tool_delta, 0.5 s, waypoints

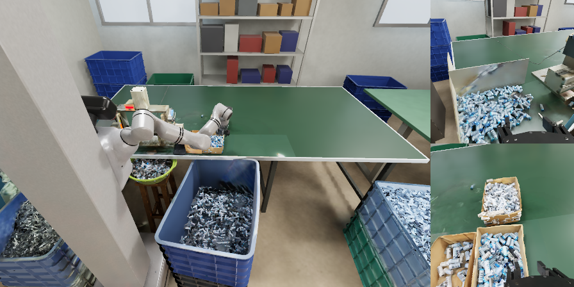R 47 762 1094, 1 82 57, 99 7 -11, 37. L -908 697 1045, 36 59 72, 90 -2 -44, 64. Camera 876, 0 61 80, 100 0 0

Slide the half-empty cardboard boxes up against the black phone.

R498505452498500500526
